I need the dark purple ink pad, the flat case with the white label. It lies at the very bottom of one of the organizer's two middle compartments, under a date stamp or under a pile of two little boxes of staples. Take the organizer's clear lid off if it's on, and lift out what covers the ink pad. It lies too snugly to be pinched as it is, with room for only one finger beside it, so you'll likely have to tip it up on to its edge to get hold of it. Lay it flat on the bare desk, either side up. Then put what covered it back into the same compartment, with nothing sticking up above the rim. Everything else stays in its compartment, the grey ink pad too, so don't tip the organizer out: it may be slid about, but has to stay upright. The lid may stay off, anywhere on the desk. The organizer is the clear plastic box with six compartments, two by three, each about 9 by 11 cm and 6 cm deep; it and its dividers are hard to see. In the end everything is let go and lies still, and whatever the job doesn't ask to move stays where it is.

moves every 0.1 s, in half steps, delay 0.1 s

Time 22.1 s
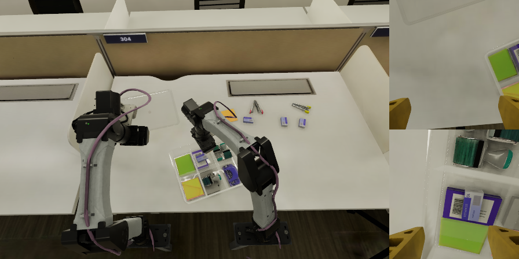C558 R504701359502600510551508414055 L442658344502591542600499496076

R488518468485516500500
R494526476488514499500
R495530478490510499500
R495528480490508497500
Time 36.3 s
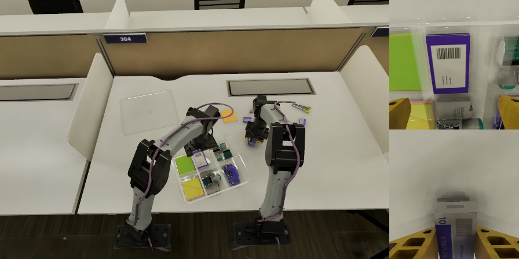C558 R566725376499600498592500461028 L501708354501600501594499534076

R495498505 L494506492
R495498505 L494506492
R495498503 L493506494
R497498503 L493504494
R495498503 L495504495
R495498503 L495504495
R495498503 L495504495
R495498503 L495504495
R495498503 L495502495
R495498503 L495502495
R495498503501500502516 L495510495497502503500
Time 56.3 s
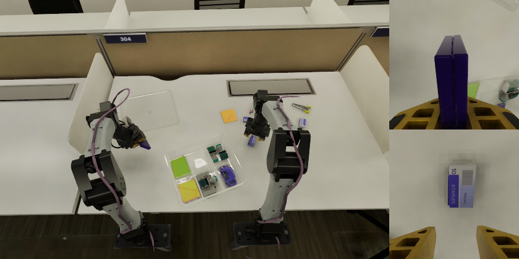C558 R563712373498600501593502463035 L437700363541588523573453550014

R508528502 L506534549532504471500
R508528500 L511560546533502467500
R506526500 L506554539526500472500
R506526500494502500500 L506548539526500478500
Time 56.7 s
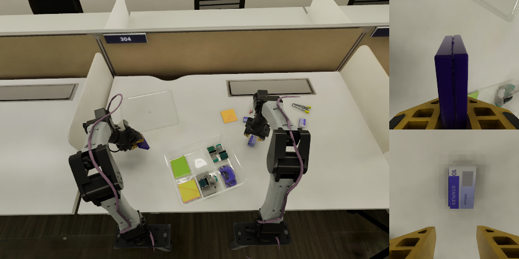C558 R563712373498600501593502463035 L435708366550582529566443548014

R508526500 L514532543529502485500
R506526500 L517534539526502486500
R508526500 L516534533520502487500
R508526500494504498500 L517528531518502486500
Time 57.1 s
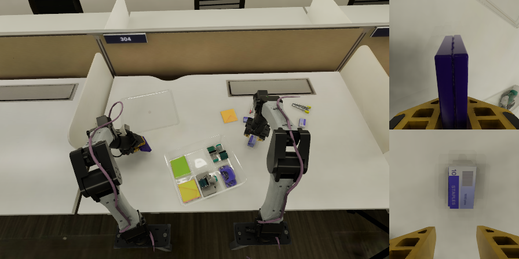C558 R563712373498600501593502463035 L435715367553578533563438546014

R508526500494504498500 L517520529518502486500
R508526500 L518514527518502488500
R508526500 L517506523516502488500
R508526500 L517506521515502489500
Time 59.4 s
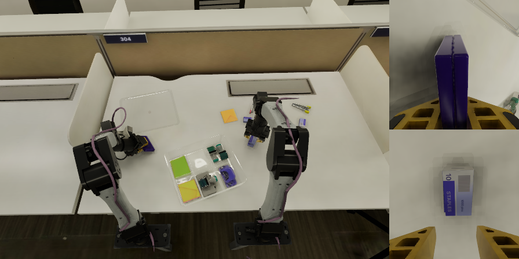C558 R564715373498600498592501461035 L437723372557572540559431541014

L504500499
hold
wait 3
R505512512502498501530 L501506496499500498531
R512526524502498501530 L497510495499500498532
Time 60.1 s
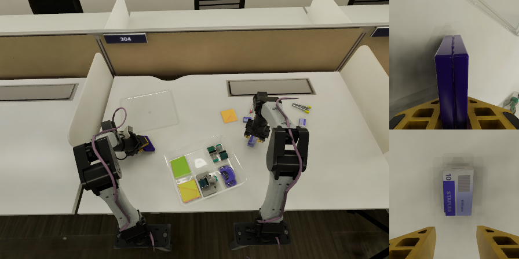C558 R564715373498600498592501461043 L437723372557572540559430540020

R514544526502500501515 L484514490501500498519
R512552526 L472514487
R506552518 L457510474
R501554511 L440508462
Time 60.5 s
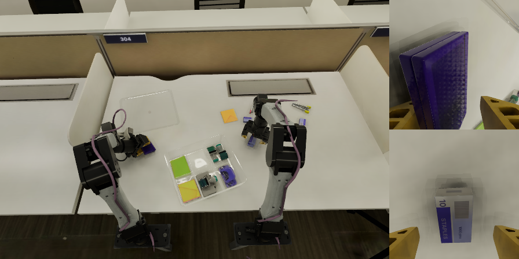C558 R566721375498600497592501460065 L437725371559571539558429540045

R499540504 L442482460501504513500
R500526500 L454456463500510523500
R499510502 L468436473503516536500
L469412486511518544500
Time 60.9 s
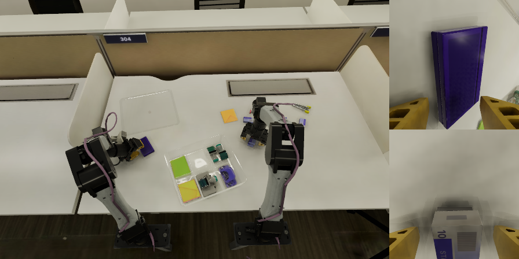C558 R566728377498600499592501460065 L430724365558572538560431541044

R499504496 L468400498518520550500
R500504494 L471400501517520552500
R500504494 L479430501513516538500
R500502494 L480438499509514536500
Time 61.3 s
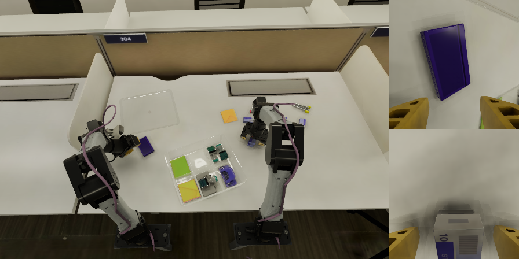C558 R566728377498600500592502461065 L428712364546580539575442531044

L478442498507512535500
L479434501511512536500
L482436506513510530500
L480440507514510526500
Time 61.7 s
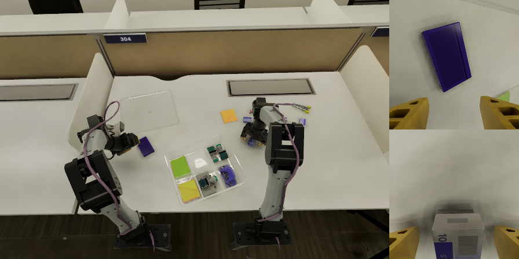C558 R566728377498600499592501461065 L427708363539585536582450527044

L480448507512508524500
L481450508510508523500
L483446508512508524500
L483442510514506524500
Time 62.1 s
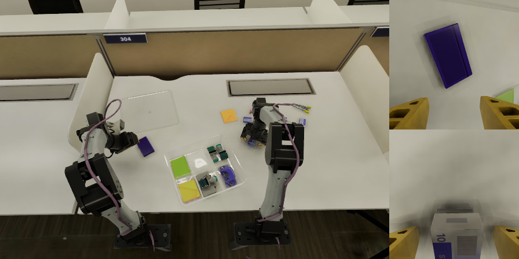C558 R566728377498600499592501461065 L427705362534587536587457523044

L481442508515506522500
L481442508515506522500
L481450510513504520500
L483456510512504516500
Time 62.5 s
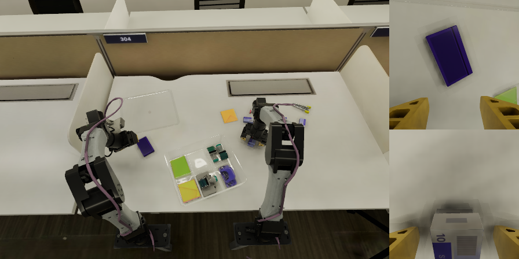C558 R566728377498600499592501461065 L426701362530588537590461520044

L485460511511502513500
L485462511512502511500
L485462511512502511500
L484462512512502511500
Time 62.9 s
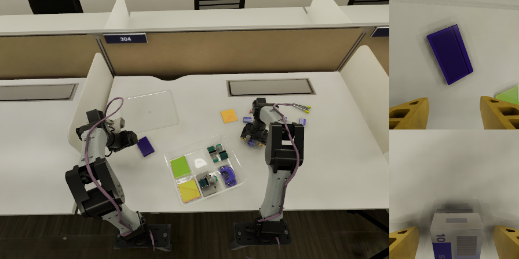C558 R566728377498600499592501461065 L426701362529589536591463519044

L484462512512502511500
L484462512512502511500
L486462513512502511500
L487464511512502511500
L486464513512502511500
L484464512512500511500
L484462512512500511500
L484462512512500511500
L487462511512500509500
L486462513512502509500
L486462513512502509500
L486462513512502509500
L487464511512500509500
L487464511512500509500
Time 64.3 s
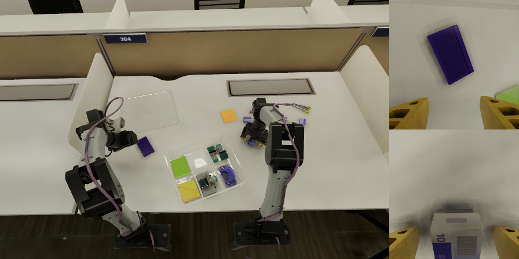C558 R566728377498600499592501461065 L426701362528589536591463519044

L489468512510500509500
L489470510510500509500
L487472509508500508500
L487474509508500508500
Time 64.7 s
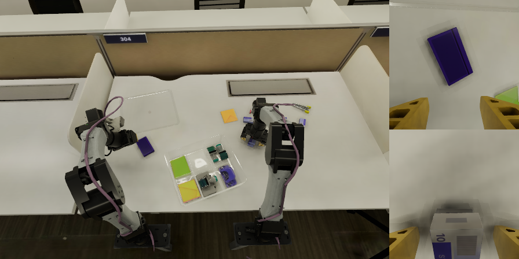C558 R566728377498600499592501461065 L426699362528589537591464518044

L489474510508500508500
L490476508508500508500
L490476508508500508500
R500500500500500500495 L490476508509500506500
R500500500500500500495 L490476508509500506500
R500500500500500500490 L490476508509500506500
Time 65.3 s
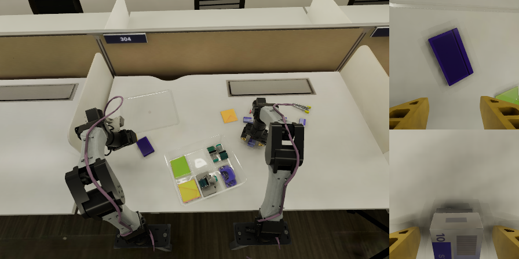C558 R566728377498600499592501461062 L426699362527589537592464518044

R500500500500500500490 L492476508509502506500
R500500500500500500490 L492476508509502506500
R499500502500500500490 L492476508509502506500
R499500502500500500490 L492480506507500506500
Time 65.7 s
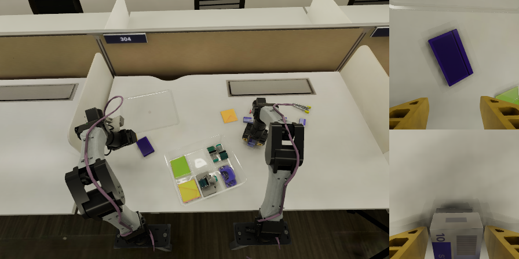C558 R566728377498600499592501461049 L425699362527589538592464518044

R499500502500500500490 L494480507507500506500
R499500502500500500490 L494482507507500506500
R499500502500500500490 L492482506505500505500
R499500502500500500490 L492482506505500505500
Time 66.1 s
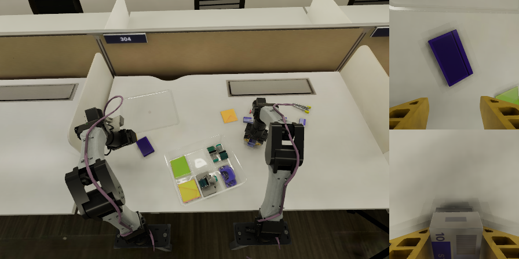C558 R566728377498600499592501461034 L425698362527588538592464517044

R499500502500500500490 L492482506505500505500
R499500502500500500490 L493484504505500505500
R499500502500500500495 L493486502505500505500
R499500502500500500495 L493486502505500505500
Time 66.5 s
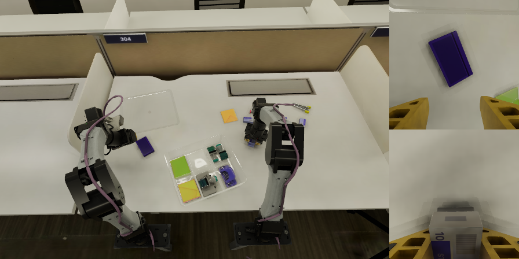C558 R566728377498600499592501461028 L425698363527588538592465517044

R499466502500490500495 L493486504505500505500
R499434502500480500505 L493486502505500505500
R501414504502466501500 L493486502505500505500
R501406504504454501500 L493486504505500505500
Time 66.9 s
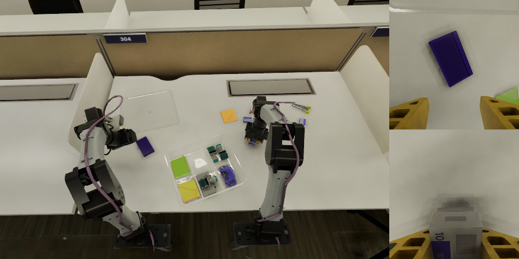C558 R566725377498600497594501466028 L425698363527588538592465517044

R501406498502446501500 L493486502505500505500
R500412494500442500500 L493486502505500505500
R497416489498440499500 L493486502505500505500
R491418485498440499500 L493486504505500505500
